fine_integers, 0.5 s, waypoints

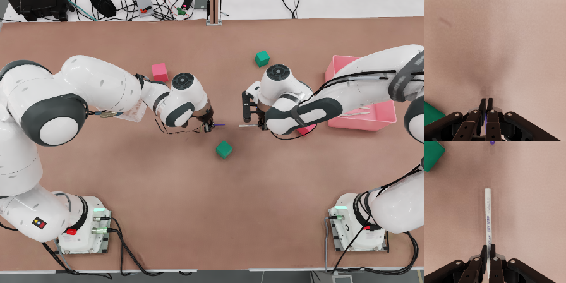R 366 -185 46, -2 -1 -100, 100 1 -2, 9. L 372 27 32, 2 -24 -97, 100 4 1, 7. Camera -93 21 1040, 36 0 -93, -1 -100 -1
36644,-18504,4562,-22068,-22268,427,898,37233,2695,3241,20507,21226,-2371,709

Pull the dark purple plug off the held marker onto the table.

37973,-20826,3282,-23192,-23845,3390,9,36959,2426,2056,20642,21010,-2697,2633
